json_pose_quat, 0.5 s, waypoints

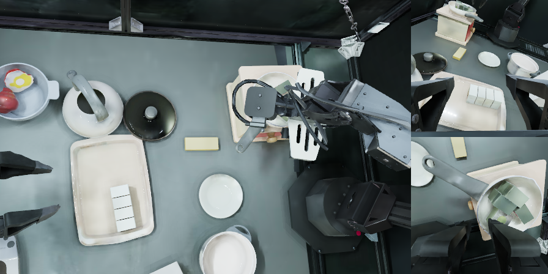R 164 -303 172, 14 -3 -99, 98 -15 14, 23. L 50 120 177, 14 -94 -30, -93 -23 28, 62. Camera 1 -1 774, 21 -22 -95, -5 -97 22
{"right": {"position": [0.164, -0.303, 0.172], "rotation": [0.058, 0.758, 0.648, 0.043], "gripper": 0.023}, "left": {"position": [0.050, 0.120, 0.177], "rotation": [0.447, 0.684, -0.428, 0.386], "gripper": 0.062}}

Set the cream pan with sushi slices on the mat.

{"right": {"position": [0.167, -0.302, 0.135], "rotation": [0.057, 0.760, 0.646, 0.042], "gripper": 0.022}, "left": {"rotation": [0.448, 0.684, -0.428, 0.386]}}
